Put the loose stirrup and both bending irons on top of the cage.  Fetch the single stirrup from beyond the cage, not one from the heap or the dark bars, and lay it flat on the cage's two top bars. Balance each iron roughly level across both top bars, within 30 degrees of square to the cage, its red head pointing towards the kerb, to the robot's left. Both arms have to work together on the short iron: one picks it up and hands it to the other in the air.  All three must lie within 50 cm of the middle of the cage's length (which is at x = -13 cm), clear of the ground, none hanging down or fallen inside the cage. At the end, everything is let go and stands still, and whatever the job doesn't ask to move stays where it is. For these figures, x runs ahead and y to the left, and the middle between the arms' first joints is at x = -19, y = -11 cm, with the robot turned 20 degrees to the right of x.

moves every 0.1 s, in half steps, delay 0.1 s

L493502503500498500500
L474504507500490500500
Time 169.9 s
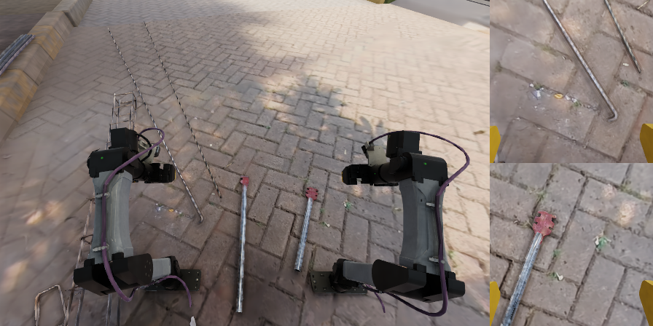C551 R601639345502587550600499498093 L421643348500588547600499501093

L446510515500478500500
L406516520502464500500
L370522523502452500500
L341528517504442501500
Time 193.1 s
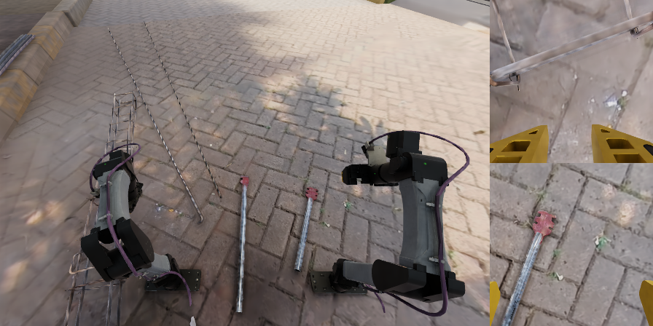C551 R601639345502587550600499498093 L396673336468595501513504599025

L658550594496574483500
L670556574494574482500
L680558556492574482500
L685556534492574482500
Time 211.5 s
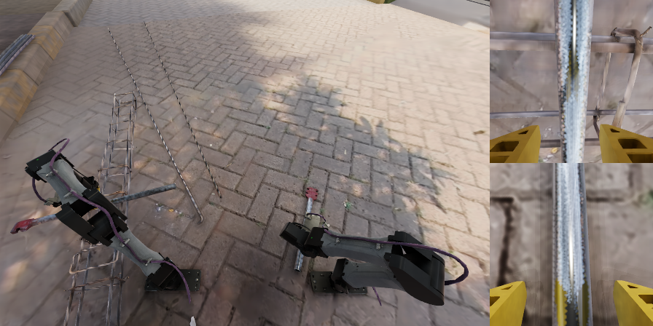C551 R566712323523579557593500463057 L357673337496600504466495594036

R500512498 L502476509511502505500
R498506500 L500484508507502504500
L497494505
L495500505
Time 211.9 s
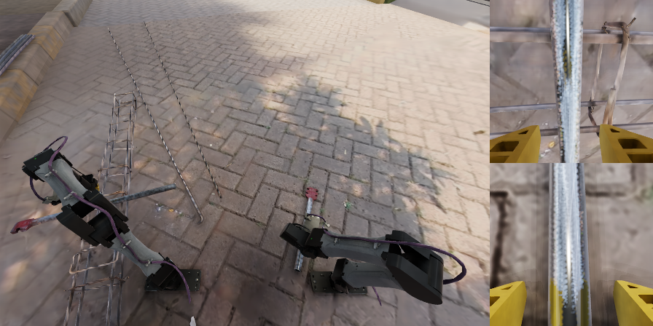C551 R566713322523579557593500463057 L357669338494599508467490594036

L495502503
L495502503
hold
hold
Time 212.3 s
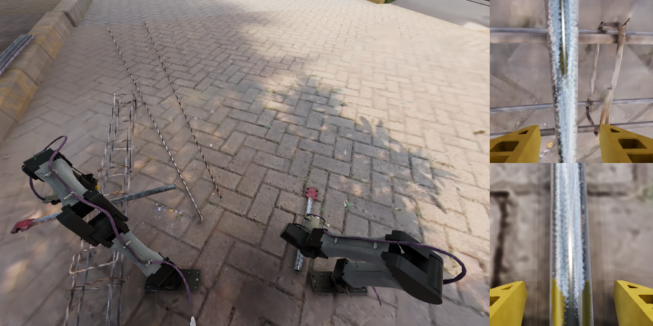C551 R566713322522579557593500463057 L357669338494599509467489594036

hold
L500506500
L500506500
L500506500
L500504500
R502500500500502498460 L500504500
R502500500500502500460 L500504500
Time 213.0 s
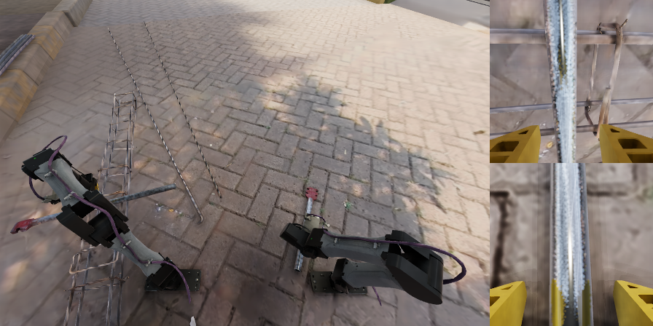C551 R566714322523579557593500463037 L357669338493599509467489594036

R500498500502502500463 L500506500
R500498502502502500475 L500506500
R500498502502502500475 L500506500
R500498502502502500475 L500506500
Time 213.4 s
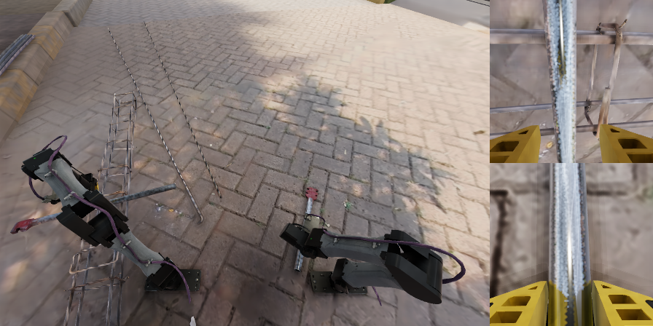C551 R566714322523579557593500463026 L357669338493599509467489594036

L500504500
L500504500
L500504500
hold
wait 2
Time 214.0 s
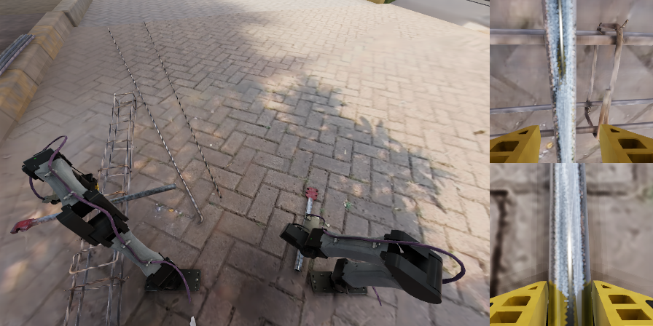C551 R566714322523579557593499463026 L357669338494599509467489594036

hold
R500476502 L502500498500500500521
R500456502 L502500498500500500521
R491428504502498500490 L502500498500500500511
R480404508504492501490
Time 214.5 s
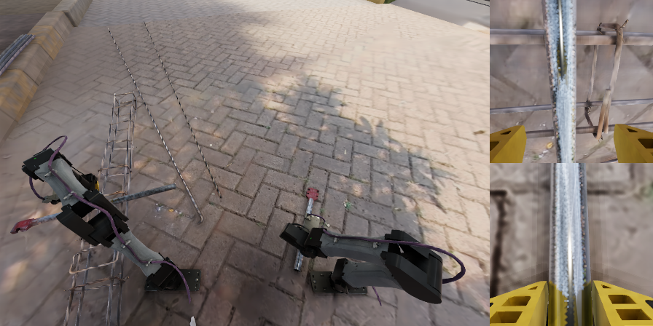C551 R566712321524580554592499462026 L357669338494599509467489594057

R479410514508490500490
R456420525511480498490 L514498509500504500500
R438436530511472494490 L526498520502508500500
R423440532511464494490 L535496526502510500500
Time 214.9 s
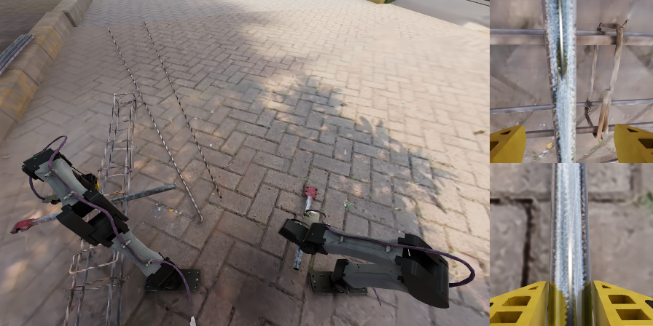C551 R561704322520582554594500465026 L357669339494599509467489594057

R408442537513460495490 L552494536504516501500
R403440542515458497490 L561488540506520501500
R398438545516458499490 L565480541507520504500
R391436548518458502490 L573470542511522505500
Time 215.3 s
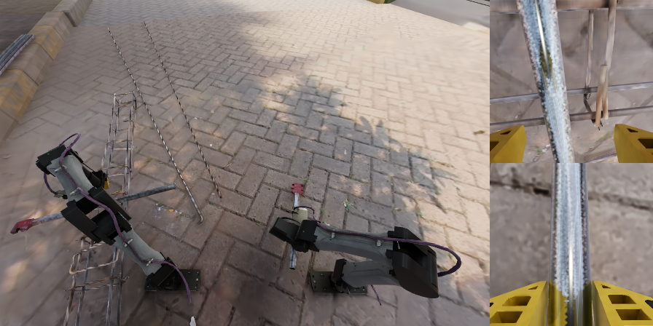C551 R550702324515582555598495481026 L365672345497600508477492597057

R389434548520456504490 L579466544511524505500
R385432549521456507490 L587466543511526505500
R407436543521466509490 L565472530512518503500
R404434545521466509490 L566476525510518502500
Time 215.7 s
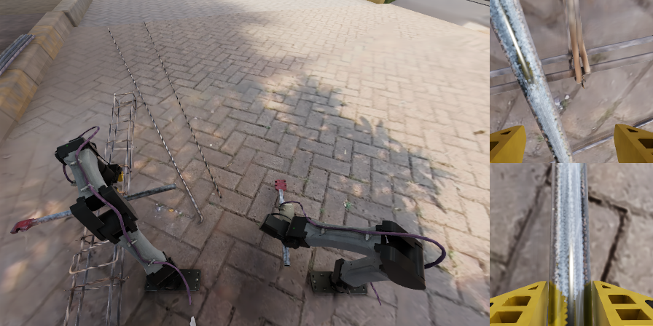C551 R540700326508583556600493496026 L375669351497599510489489599057

R398432545521464509490 L572476526512520501500
R385428547520460511490 L584474528512524501500
R397430543522466513490 L572472526512522501500
R394426545523464515490 L573472522512522501500
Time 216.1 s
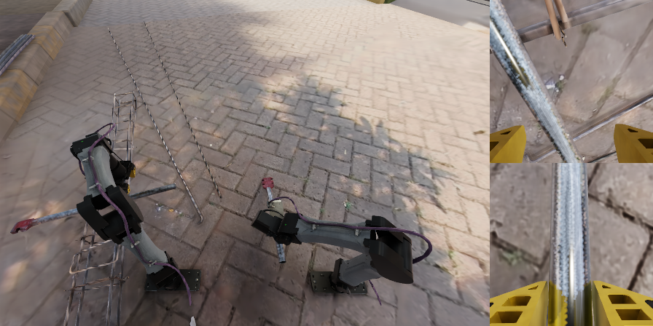C551 R529698329501583556599491511026 L387668357499599513502487599057

R390424546523464515490 L576474517512522501500
R379420547521460515490 L589474515512526501500
R390420544522466519490 L575474514512522501500
R386416543522464521490 L573474512513522499500
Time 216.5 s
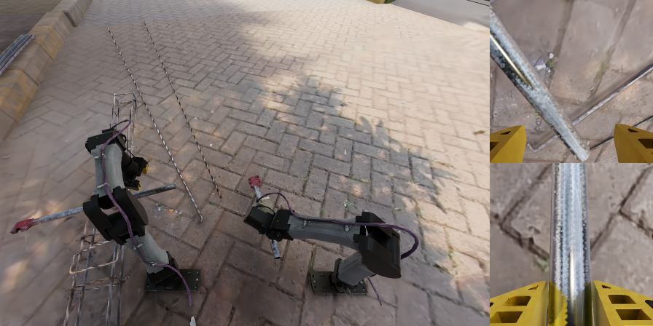C551 R520697331495584554597490524026 L399666360501599515514485598057

R384414544522464519490 L576476508511522498500
R371412546522460519490 L589476505511526498500
R391414542522468521490 L571476503511522498500
R413416534522474523490 L547478498511514498500
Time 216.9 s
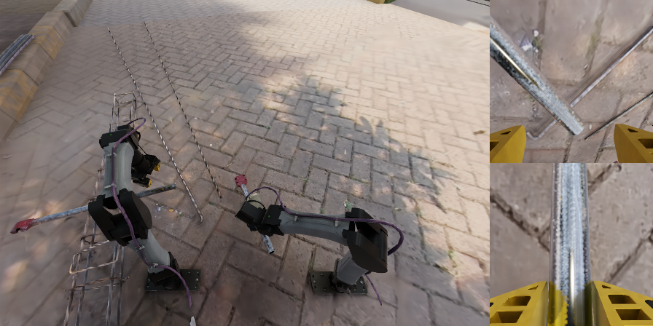C551 R509695334488584553592490537026 L410665362504599516526483595057

R408414535522472523490 L550478495511516498500
R389410541522466523490 L571480493511522498500
R369404547524462524490 L593476494511530498500
R391406542523468525490 L573476495511524496500
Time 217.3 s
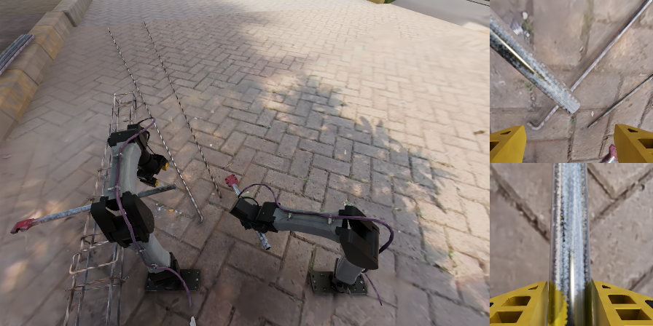C551 R501694336483585551588490546026 L419664361506598516534482592057

R415410535523474525490 L544478495511514498500
R409408533521472525490 L548482488509516496500
R385402540521466525490 L569480482509522496500
R391400540521470527490 L561478485509520496500
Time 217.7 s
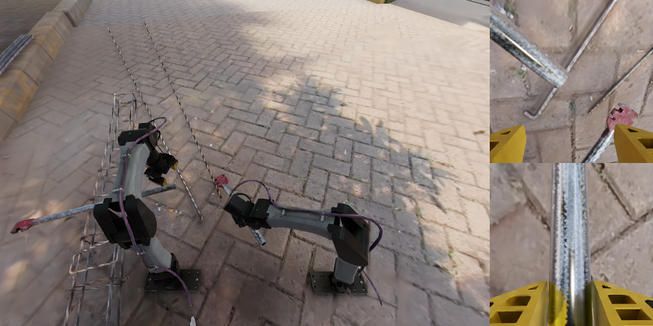C551 R494693337479585548583490554026 L426663361509598517541481589057

R391396540523468527490 L567476484511522496500
R391394538521464525490 L570478478509524496500
R377392541521460525490 L584478471509530496500
R394398534521466525490 L569478476509524496500
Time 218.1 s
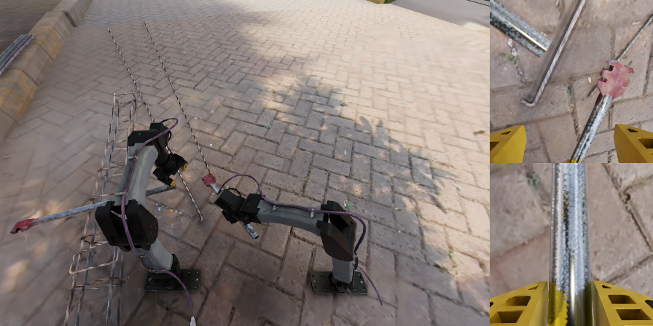C551 R483691340473585545576490564026 L437661359512598517552479583057

R412398528521470527490 L549480480510518494500
R424384520519474525490 L552488477510520494500
R418370519519476525490 L566494471508524493500
R424372520518480529490 L557494475507522495500
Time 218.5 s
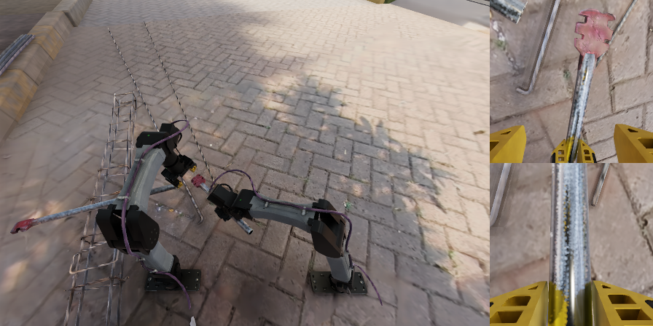C551 R477688341470586542571490570026 L446661356515598516559478578057

R436380521520482529490 L538488486510514494500
R448386513519484527490 L521506496509508496500
R451386510517486524490 L518520500509506496500
R447382509519486527490 L520526502509506496500
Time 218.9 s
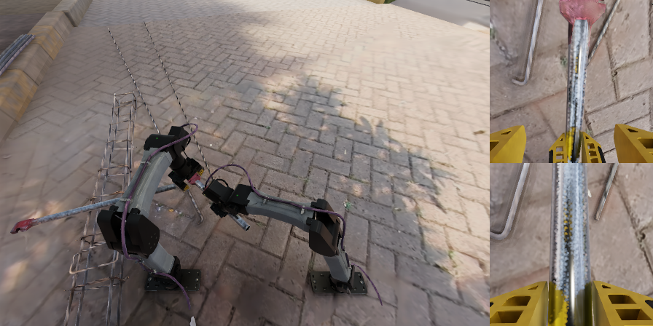C551 R475684342470586542570490571026 L450664354516598515563478574057

R446386511520486531490 L519520506511504496500
R449394509520486531490 L519510508513504495500
R450402512520488529490 L515504507513502495500
R452400512520488529490 L513502507511502496500
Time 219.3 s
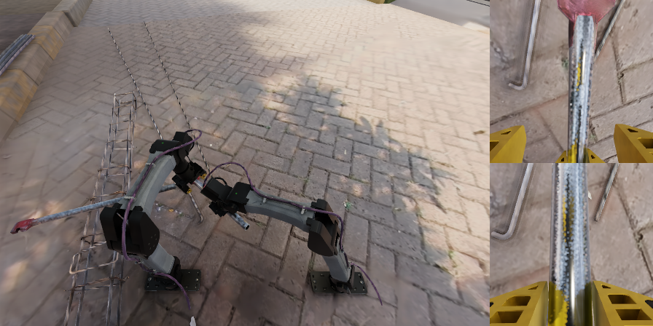C551 R475682341470586541569490571026 L451669355517598515564478573057

R450400514520488531490 L513498505511502496500
R448398515520488531490 L514498503509502496500
R450404516520490531490 L512502501509500496500
R458418513516492528490 L512506501507500495500
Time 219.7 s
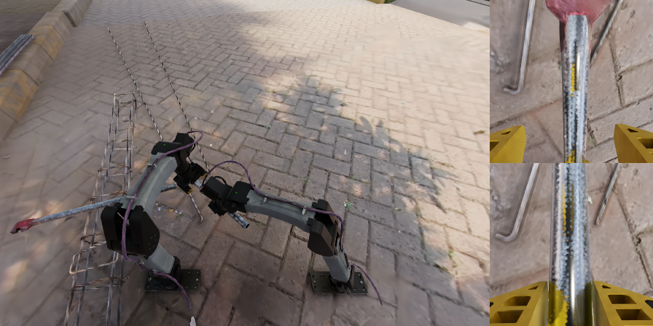C551 R472677342466584543567490573026 L452671356517597516565477573057

R469440510513494523490 L512502501507500495500
R478452507510498521490 L510494500509500496500
R482456508508500518490 L510490500509500496500
R486458507507500516490 L509490498507500495500
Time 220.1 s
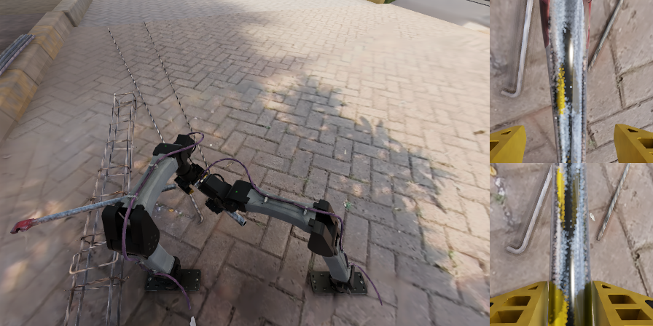C551 R470675342462581544566490575026 L452673357517597516565477573057

R491466504505500513490 L509488496507500495500
R495478503502500509490 L509488496507500497500
R498492502 L509488496507500497500
R500508500 L507492497
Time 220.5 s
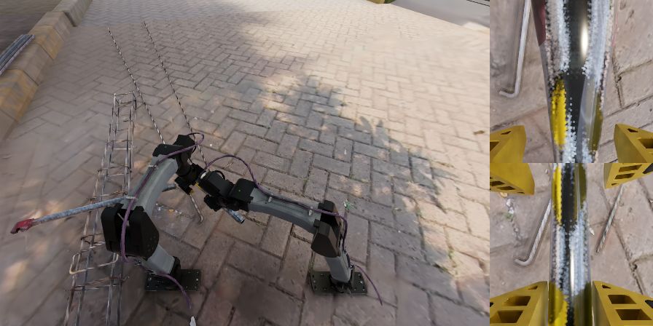C551 R468668343455576547566493575026 L453672356518597518565474572057

R502516500
R502518500
R502516500
R504516501
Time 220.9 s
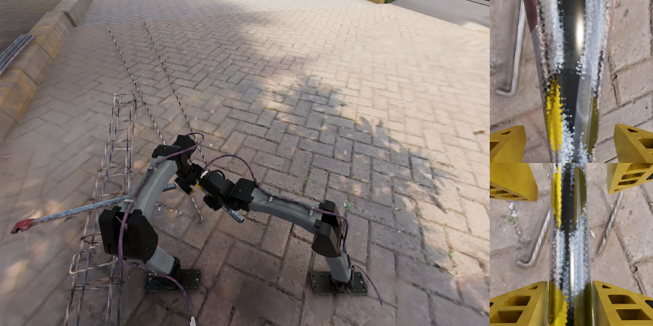C551 R468668343455576547566493575026 L453671356518596520564473572057

R504516501
R504516501
R502516500
R502514500
R502514498 L500500500498500500460
R502514498 L500500500498500500460
R502514498 L500500500498500500461
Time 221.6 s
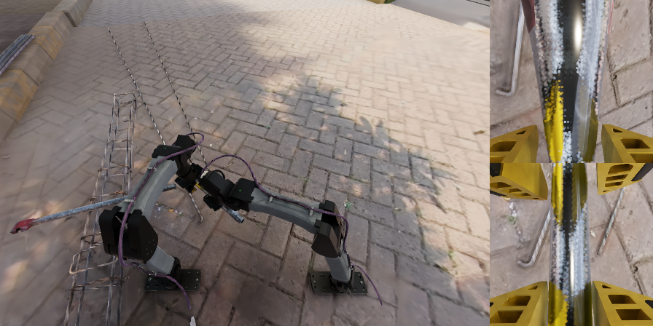C551 R468668343455576547566493575026 L453671356519596520564473572025

R504514501 L498500500498500500475
R502514500 L498500500498500500475
R502514500 L498500500498500500475
R502514498
R502514500
R502512500
R502512500
R502512498
R502512498
R502512500
R502512500
R502510500
R502510500
R502510500
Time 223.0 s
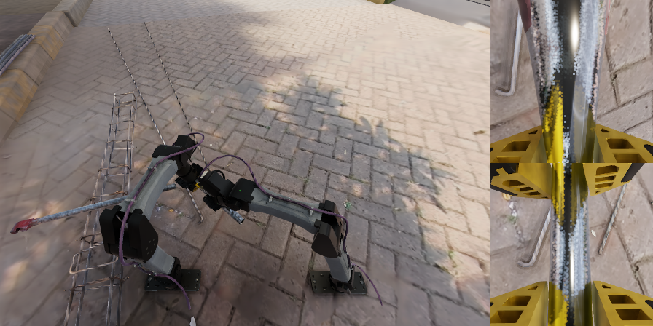C551 R468668343455576547566494574026 L454671356519596519565473571025

R502508500
R502508500
R502508500
R502508500
R502508498
R502508498
R502508498
R502508500
R502508500500500498526
R502508500500500498526
R502508498498500498523
R506514493497498495500 L501496504
R508514492495498493500 L502496509
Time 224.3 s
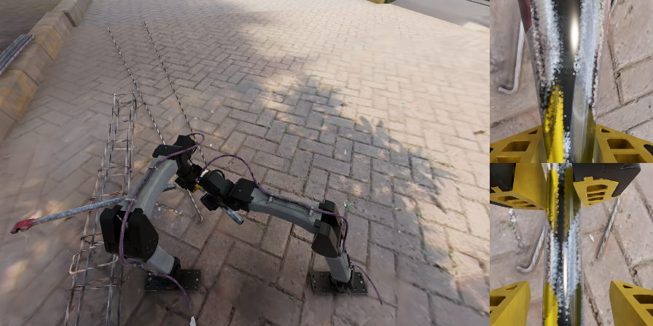C551 R467667344454575548567493574051 L453672355519597517565475572025

R508514493495498495500 L502496509
R507510495495500495500 L503496507
R506508493495500495500 L501496504
R512494482495498495500 L501496504
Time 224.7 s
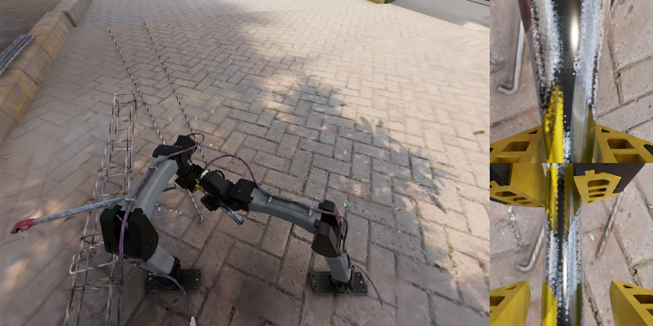C551 R467669344455575548567493574051 L453672355519597517565475572025

R522478476 L501496504
R525458471 L501496504
R528440465 L501496504
R531422460501500506500 L484496509504494501490
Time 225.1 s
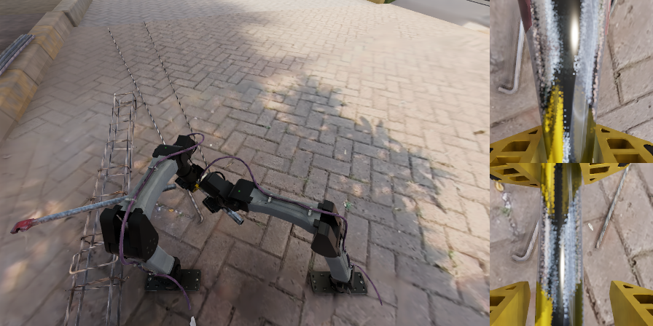C551 R470671342459579546566491575051 L453672356519597517565475572025

R536406459502500511500 L466498513502490500490
R540408468504502511500 L440498520502482502490
R542424478504504511500 L417498523502476502490
R542446485502504509500 L408500519499474504490
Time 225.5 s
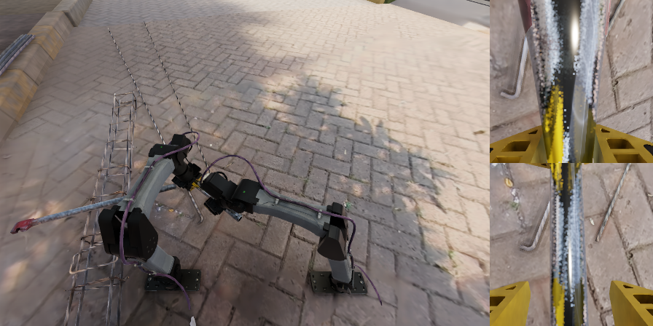C551 R473663337457578546565491576051 L446670358517596521558473577025

R539462488501504506500 L407506513495476505490
R535460491501504506500 L414508508495480505490
R532452493502504509500 L414510500493482505490
R532448493504504511500 L411510493491482504490
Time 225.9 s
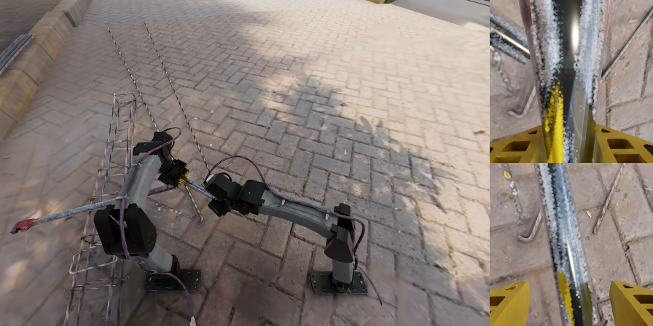C551 R476664336459579545564491576051 L434670361514596524547473584025

R534448493504504511500 L408508490491480504490
R532448495504504511500 L407508484491480504490
R529448496504504511500 L409510476489480504490
R531450499504504511500 L408510472489480504490
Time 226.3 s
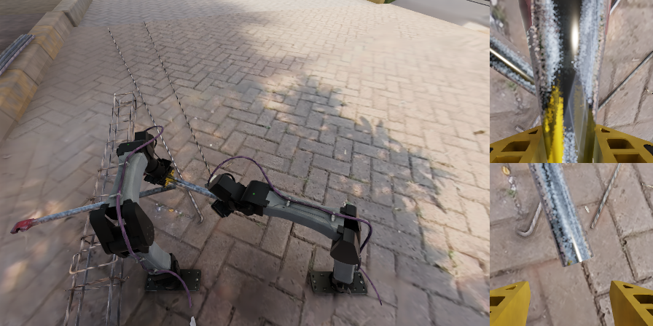C551 R479663335459579545564491576051 L417670362509596526533473590025

R533450499504504511500 L409510468489480504490
R535450499504504511500 L412510464489480504490
R533450499503502513500 L412510461487482503490
R531450499503502513500 L416510455487482501490
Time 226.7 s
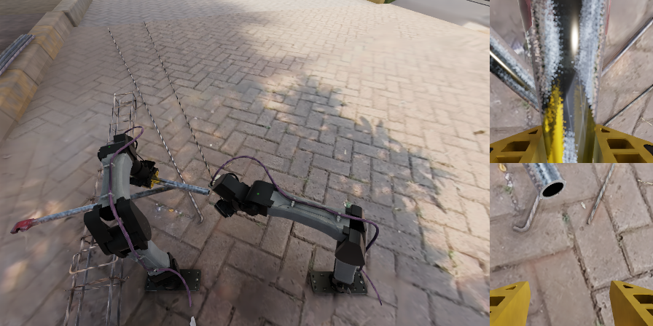C551 R483663335460580545565490575051 L402669359504597526520474595025

R529450498503502513500 L416510451487482501490
R525450497503500513500 L419512448487480501490
R526450495503500513500 L422510444486480499490
R526452495503498513500 L425510441486480499490
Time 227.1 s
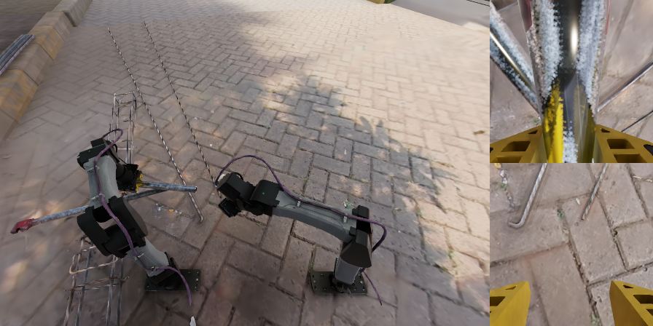C551 R486662335460580545566490574051 L388669353500597525506475597025

R526452493503498513500 L425512439486482499490
R526452493503498513500 L429512431486482499490
R524450495503498513500 L434512428486482497490
R524452495503498513500 L436512427486482497490
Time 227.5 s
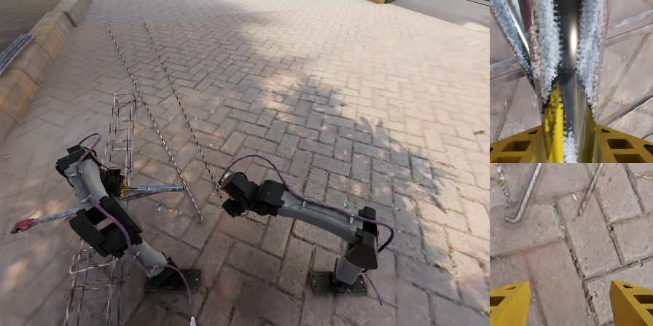C551 R489661335460580545566490574051 L375669345496597523493477597025

R526454493503498513500 L439512423487482495490
R526456493503498513500 L444512420487482495490
R526454493503498513500 L448512421487482495490
R526452495503498513500 L452512418487482495490
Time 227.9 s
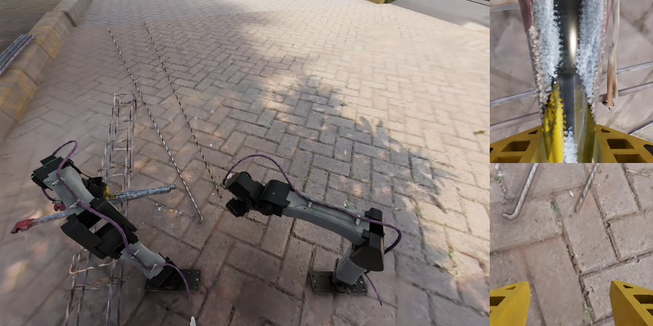C551 R493661334460580545566490575051 L363669335493597521479478595025

R526452493503498513500 L455514416487482493490
R524456493503498513500 L467514427487486493490
R526458491504498511500 L480534440487490493490
R526458491504498511500 L493548456490496492490
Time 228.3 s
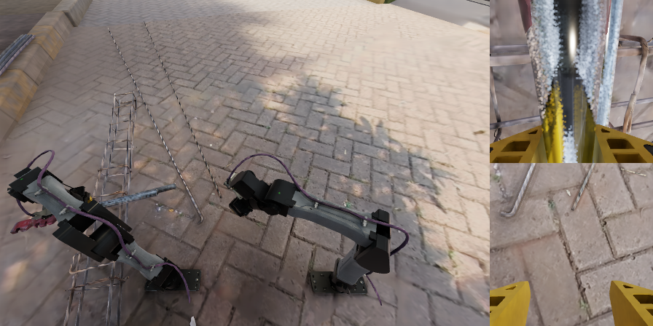C551 R495659334460580546566491575051 L355669325490598518468479593025

R524458493504498511500 L501556466490500492490
R524458493503500513500 L506562471490502492490
R524460493502500511500 L507556479491502494490
R522462493502498511500 L506550483493504494490
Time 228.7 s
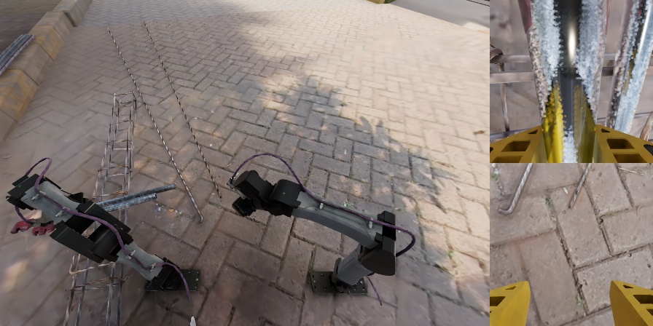C551 R498659334460579546566490574051 L355675323492598517466482592025

R520462492502498511500 L506544483493502496490
R520464492502498511500 L508538483493502496490
R516464491502498511500 L510538482493502494490
R514466491502498511500 L510538482493502494490
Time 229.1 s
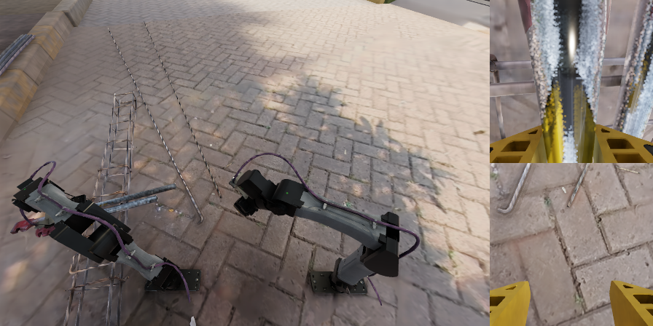C551 R499658334459579546566491574051 L354678323492598517467481592025

R512466492502498511500 L512540480493502494490
R512466492502498511500 L512538480493502494490
R512464492502498511500 L512530480493502494490
R510468494502500509500 L512522480493502494490
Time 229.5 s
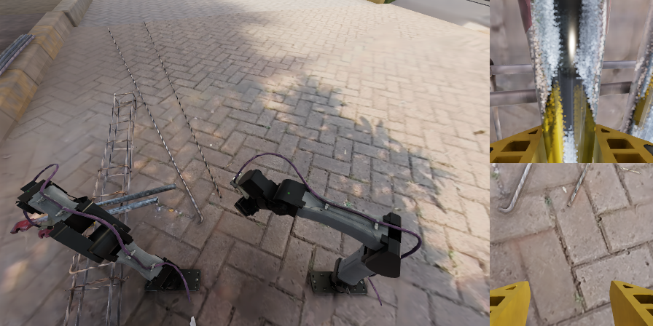C551 R500656334458578546566492575051 L354681323492598517467481592025

R505480495 L512520480493502494490
L514520481493502494490
R498504500 L514520481493502494490
R498504500 L514516483493502494490
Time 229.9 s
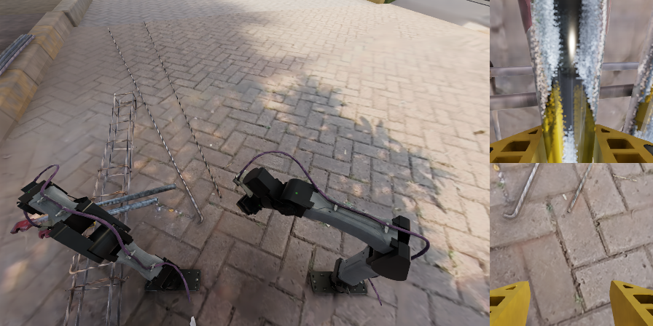C551 R501653333455576547566493574051 L354682322493598516466482592025

R498504500 L509508488495502497490
L506504491
L504502493
L504502493
L504502493
L504502493
L505502495
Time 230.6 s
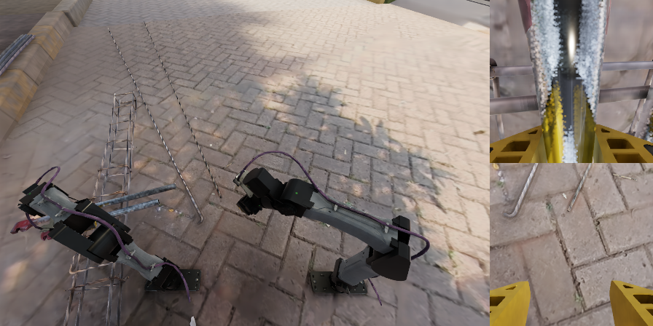C551 R501653333456577547566493575051 L355683322493598516467483593025

L505502495
L505502495
L505502495
L505502495
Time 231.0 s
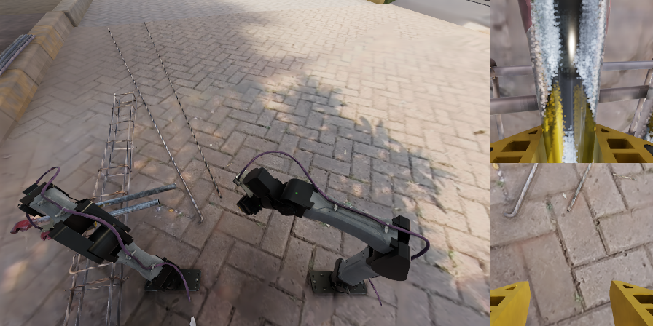C551 R501653333456577547566493575051 L355683322493598516467482593025

L505502495
L505502495
L505502495
L503502495
L503502495
L503502497
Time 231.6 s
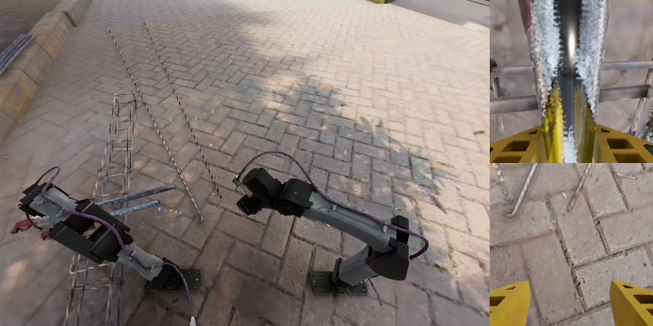C551 R501654333456577547566493574051 L355683322493598516467482593025

L503502497
L503502497
L503502497498500500514
L503502497498500498512
L503502497498500498511
L499500506
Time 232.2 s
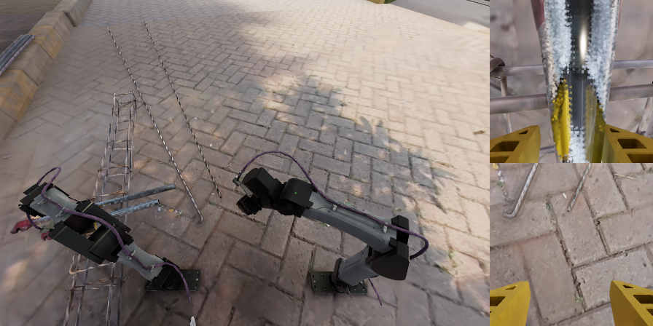C551 R501654333456577547567493574051 L356683320494599514469485594036

L499500506
L499500506
L499500506
L499500506
L500474502
L502448498
L503420495
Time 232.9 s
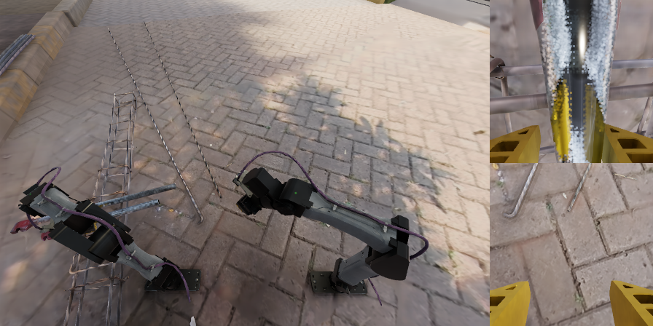C551 R501654333456577547567493574051 L356682320495599513468486594036

L501404494
L501410496
L504424499
L504444499
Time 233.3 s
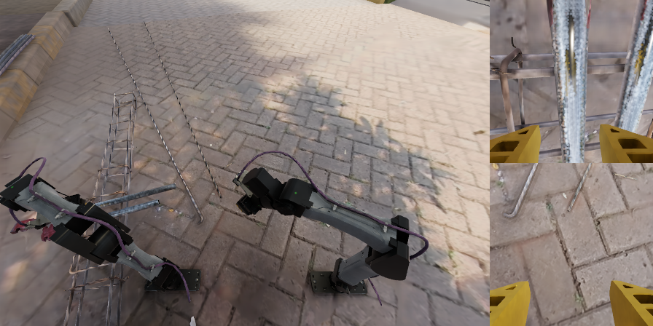C551 R501654333456577547567493574051 L356667318493599514467484593036

L502460502
L497482503
L494496507
L490506510
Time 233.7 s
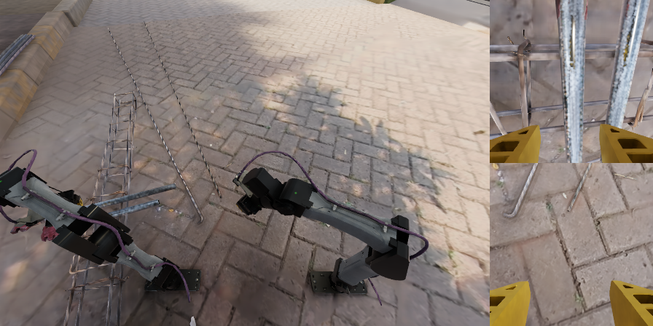C551 R501654333456577547567493574051 L358661317493599514467485593036

L485506513
L481506514
L481506514
L482506515
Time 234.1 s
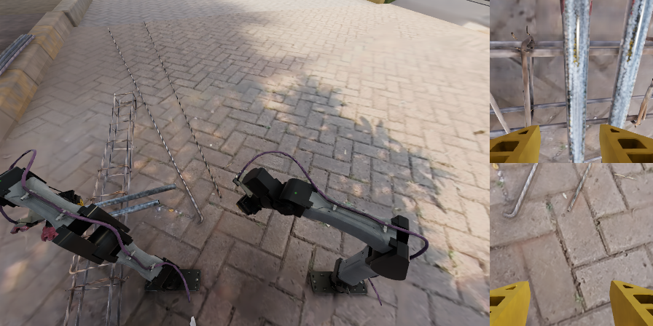C551 R501654333456577547567493574051 L358661317494599514467485593036

L485506511
L490502510
L492500508
L494498507
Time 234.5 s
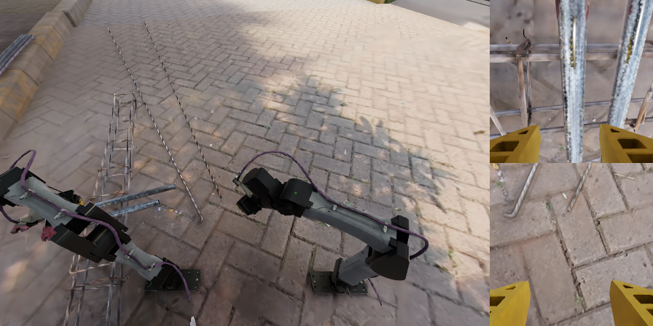C551 R501654333456577547567493574051 L357662318495599514467485593036

L495498505
L497498503
hold
hold
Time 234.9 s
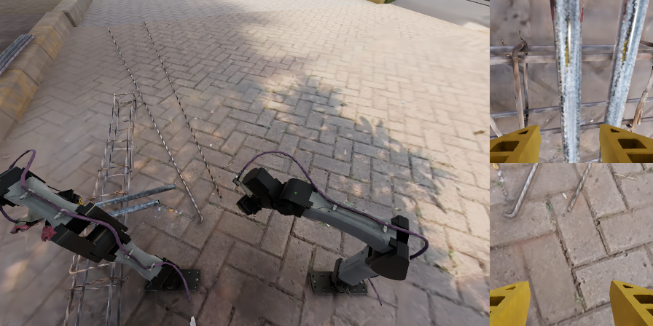C551 R501654333456577547567493574051 L356662318494599515467484593036

hold
hold
hold
hold
